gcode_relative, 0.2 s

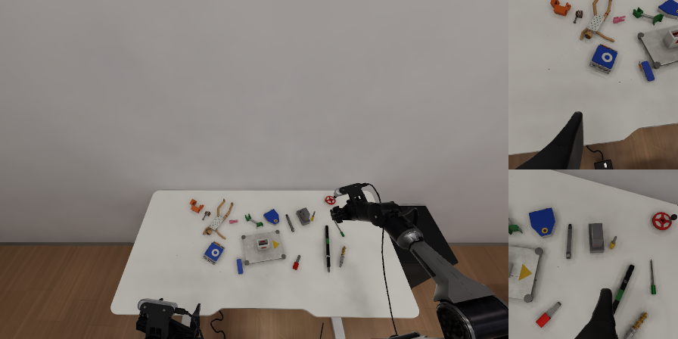R 388 -220 312, 54 16 -82, 31 -95 2, 62. L 84 293 313, 74 -8 -67, -12 -99 -1, 100. Camera -49 76 1019, 67 2 -75, 1 -100 -2

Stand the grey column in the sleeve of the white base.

T1 G91 G1 X34.1 Y14.8 Z-41.1 A-0.2 B1.7 C0.5 S52.1
